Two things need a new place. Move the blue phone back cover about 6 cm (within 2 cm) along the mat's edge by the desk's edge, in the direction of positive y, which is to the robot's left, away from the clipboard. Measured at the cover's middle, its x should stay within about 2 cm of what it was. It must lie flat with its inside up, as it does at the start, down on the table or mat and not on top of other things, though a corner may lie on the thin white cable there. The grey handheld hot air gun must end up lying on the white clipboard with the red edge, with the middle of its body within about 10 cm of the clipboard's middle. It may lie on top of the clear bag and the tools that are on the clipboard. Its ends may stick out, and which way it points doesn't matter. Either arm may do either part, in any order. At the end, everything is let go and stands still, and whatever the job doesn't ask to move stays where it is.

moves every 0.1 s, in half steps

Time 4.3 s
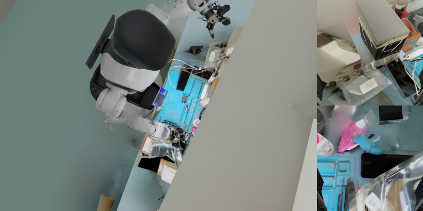C582 R547796235577560476469501405121e431788278 L600754398565525429426499432121e494777424

R486504523497486508460
R469508545495474513460
R462508555494468516460
R460510556494468516461
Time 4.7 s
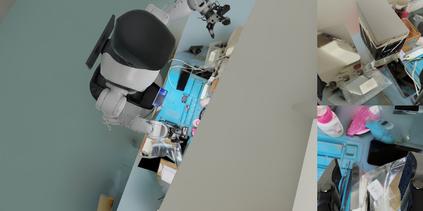C582 R541797244575566488487496401071e426786275 L600754398565525429426499432121e494777424

R460510556492466516473
R459512556492466516487
R460510556492468516500e467480451
R460510556492468516500e469476441
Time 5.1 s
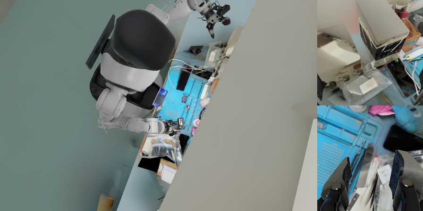C582 R534799254569572500508492401051e421784269 L600754398565525429426499432121e494777424

R460512554492466516500
R460512556492466518500
R460510556492466518500e487470434
R463506557493466514500e491464421
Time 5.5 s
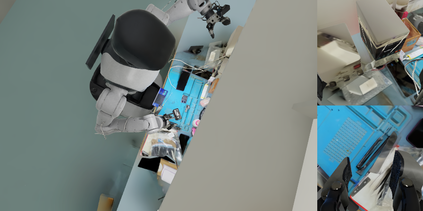C582 R525801268557581514536490407051e418779258 L600754398565525429426499432121e494777424

R461508551489466515500
R460510554490466517500
R462506555494466516500e521472441
R463506557494466516500e525466431
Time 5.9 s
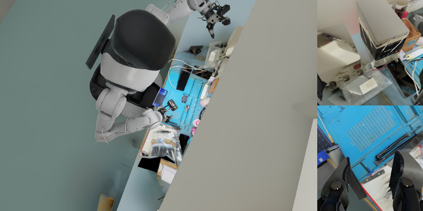C582 R517803280542588522558492419051e420774247 L600754398565525429426499432121e494777424

R462508549489466515500
R463508552491466515500
R467506546493468514500e557450424
R472506536492472512500e558452437
